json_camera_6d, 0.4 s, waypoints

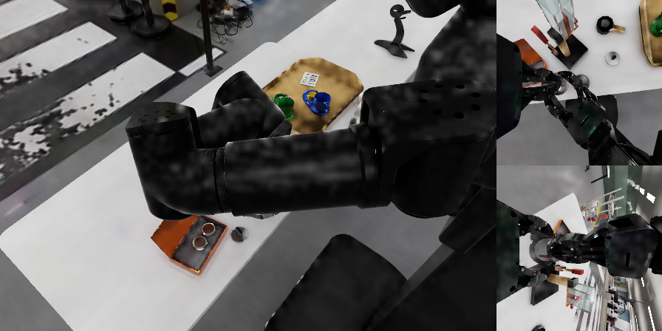R 0 98 954, -92 30 26, -9 -78 62, 56. L 2 79 930, 3 59 80, 69 57 -45, 6. Camera 918, 0 -62 -79
{"right": {"position": [0.000, 0.098, 0.954], "rotation": [-0.387, -0.546, -0.743, -0.087, -0.781, 0.619], "gripper": 0.056}, "left": {"position": [0.002, 0.079, 0.930], "rotation": [0.725, -0.567, 0.391, 0.688, 0.570, -0.449], "gripper": 0.006}}

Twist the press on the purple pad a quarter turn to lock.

{"right": {"position": [0.000, 0.098, 0.954], "rotation": [-0.387, -0.546, -0.743, -0.088, -0.780, 0.620], "gripper": 0.015}, "left": {"position": [0.002, 0.079, 0.931], "rotation": [0.282, -0.773, 0.568, 0.959, 0.213, -0.185], "gripper": 0.000}}
